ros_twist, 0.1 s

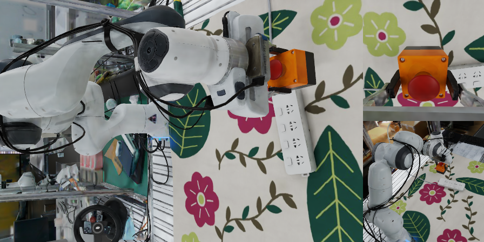R 631 95 118, 0 -1 -100, 9 -100 1, 72. Camera 1058 -13 673, -83 0 -56, 56 0 -83

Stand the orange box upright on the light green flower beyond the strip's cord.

twist: {linear: {x: 0.039, y: 0.103, z: 0.002}, angular: {x: 0.01, y: 0.00, z: 0.22}}
gripper: {position: 0.060}
